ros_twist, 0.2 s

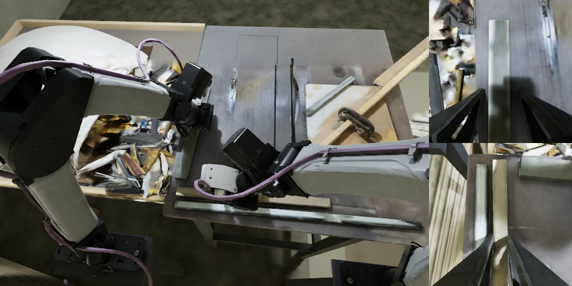R 157 39 20, -1 49 -87, 100 2 0, 22. L 377 148 18, 48 -4 -88, -7 -100 0, 58. Camera -29 12 619, 47 11 -87, 12 -99 -6

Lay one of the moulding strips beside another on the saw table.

right_twist: {linear: {x: 0.000, y: 0.000, z: 0.000}, angular: {x: 0.00, y: 0.00, z: 0.00}}
right_gripper: {position: 0.009}
left_twist: {linear: {x: 0.000, y: 0.000, z: 0.000}, angular: {x: 0.00, y: 0.00, z: 0.00}}
left_gripper: {position: 0.058}
